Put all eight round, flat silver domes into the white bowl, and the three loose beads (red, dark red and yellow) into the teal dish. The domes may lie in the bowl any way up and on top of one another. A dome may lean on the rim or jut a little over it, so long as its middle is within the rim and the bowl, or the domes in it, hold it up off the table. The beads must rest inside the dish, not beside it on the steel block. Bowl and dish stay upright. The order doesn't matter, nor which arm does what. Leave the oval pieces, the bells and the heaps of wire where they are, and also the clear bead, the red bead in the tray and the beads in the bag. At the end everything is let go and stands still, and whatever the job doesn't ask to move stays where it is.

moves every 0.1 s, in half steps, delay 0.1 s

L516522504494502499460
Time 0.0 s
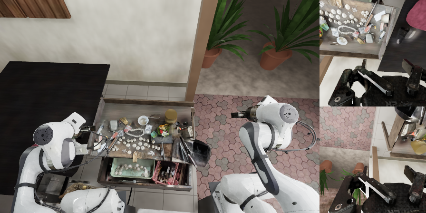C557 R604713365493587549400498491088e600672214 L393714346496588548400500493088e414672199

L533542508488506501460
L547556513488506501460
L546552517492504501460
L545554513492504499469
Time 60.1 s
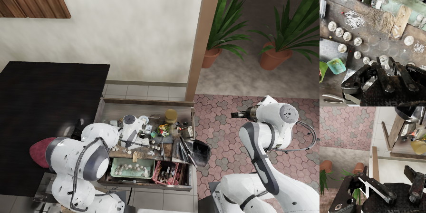C557 R604713365493587549400498491088e600672214 L453802362500600500405500470027e425651290

L507500543
L507494543500496500490
L506494553500494498490
L508498575500492500490
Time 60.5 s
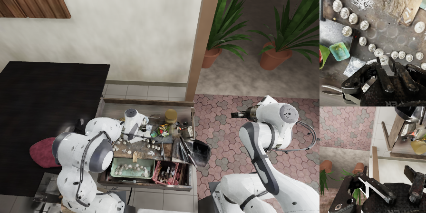C557 R604713365493587549400498491088e600672214 L454802373501600500406501466027e426654297

L507500547
L509496543500496500490
L508494551500494500490
L508496573498492500490
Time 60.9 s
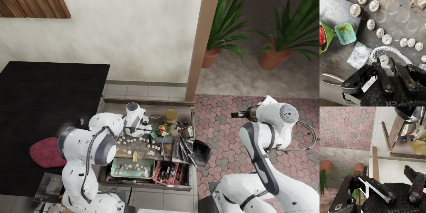C557 R604713365493587549400498491088e600672214 L455803384500600501408501462027e428658303

L507498547
L506496535500496498490
L506492533500496498490
L505496541500496498490
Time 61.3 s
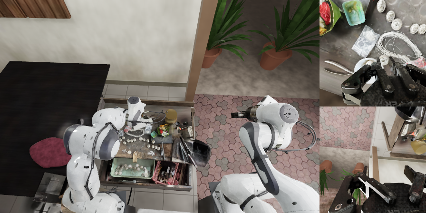C557 R604713365493587549400498491088e600672214 L455803394500600500409500458027e429662309

L506498535498496500490
L505496525
L505494513
L505496511500496500490
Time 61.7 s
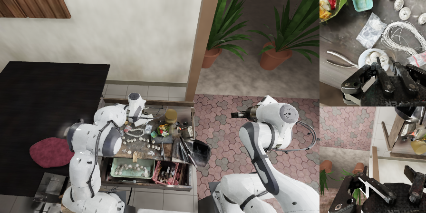C557 R604713365493587549400498491088e600672214 L456803401500600500410500456027e430665312

L505500511
L506498517500496500490
L504500515500494500490
L502498514
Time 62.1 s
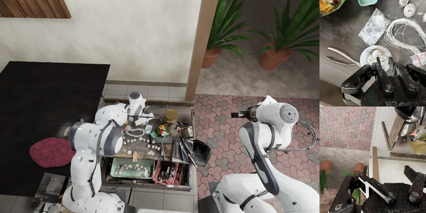C557 R604713365493587549400498491088e600672214 L456804403500600500412500453027e430667314

L503498506498498498514
L504500502498498498508
L504498500500500498508
L504496500
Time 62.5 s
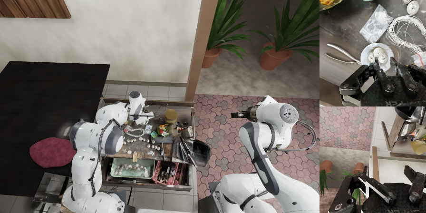C557 R604713365493587549400498491088e600672214 L456805405500600500413500451035e430668315

L504494500
L504494498
L504494500
L504494500
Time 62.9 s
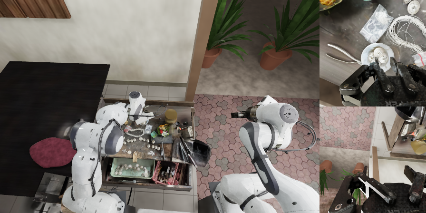C557 R604713365493587549400498491088e600672214 L457805405501600500412501452035e430668315

L502496498
hold
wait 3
L497494492500496500500
L494488483500492500500
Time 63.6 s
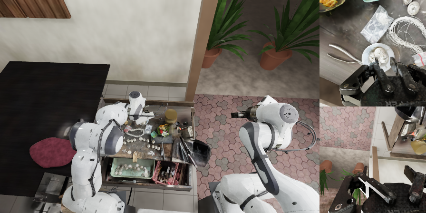C557 R604713365493587549400498491088e600672214 L457804405501600500413501451035e430667314

L486488460500490502500
L480494443500490502500
L478500431502492500500
L477500433502494500500
